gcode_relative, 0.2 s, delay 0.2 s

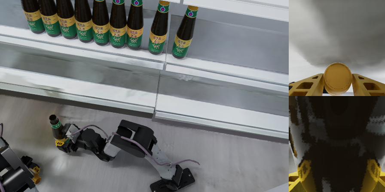R 375 156 76, 67 72 -20, 74 -68 1, 61. L 259 316 26, -40 -31 -86, 63 -78 -2, 33. Camera -130 81 1108, 46 -30 -84, -41 -91 10

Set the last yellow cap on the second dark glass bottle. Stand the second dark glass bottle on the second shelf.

T1 G91 G1 X-1.9 Y-10.1 Z10.3 A-0.6 B-1.9 C0.5 S20.3
T2 G91 G1 X6.8 Y-11.3 Z25.2 A3.3 B-4.9 C-1.4 S0.0
